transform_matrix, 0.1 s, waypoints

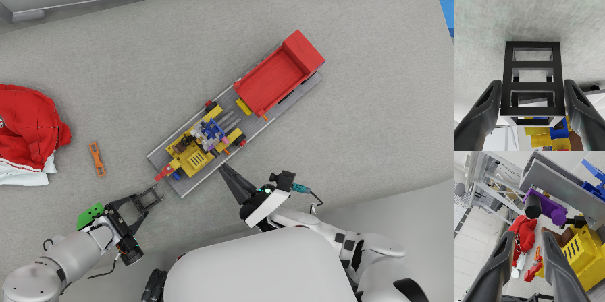R 247 -11 118, 88 47 1, 25 -43 -87, 19. L 219 190 17, 30 -48 -82, 93 35 14, 41. Camera 204 9 1023, 9 -3 -100, -22 -97 1
right matrix: 0.401 0.246 0.883 0.247 -0.768 -0.435 0.470 -0.011 0.499 -0.866 0.014 0.118; gripper: 0.019
left matrix: -0.226 0.926 0.304 0.219 0.802 0.354 -0.481 0.190 -0.553 0.135 -0.822 0.017; gripper: 0.041

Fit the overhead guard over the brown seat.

right matrix: 0.401 0.246 0.883 0.246 -0.768 -0.436 0.470 -0.011 0.500 -0.866 0.014 0.118; gripper: 0.020
left matrix: -0.228 0.926 0.301 0.220 0.804 0.353 -0.478 0.187 -0.549 0.133 -0.825 0.014
